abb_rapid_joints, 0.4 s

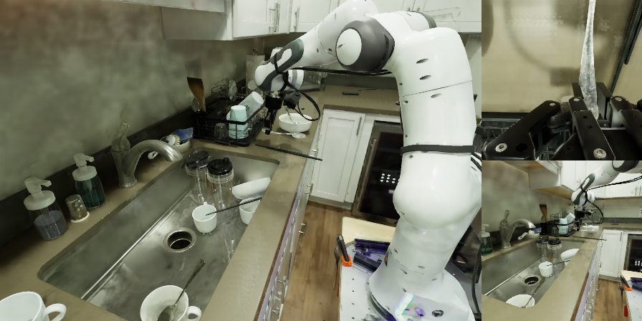R joints -35 24 -12 -98 9 130 -49, 496 -491 63, 13 -7 -99, 1 100 -7, 20. Camera 232 539 479, 32 -82 -47, -93 -36 0
MoveAbsJ [-35.0,23.7,-11.9,-97.9,9.0,129.8,-49.4], vmax, fine, tool0;
g_MoveTo 20.4;

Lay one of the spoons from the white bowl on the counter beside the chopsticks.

MoveAbsJ [-35.2,26.8,-11.8,-100.3,9.5,135.5,-50.0], vmax, fine, tool0;
g_MoveTo 0.0;
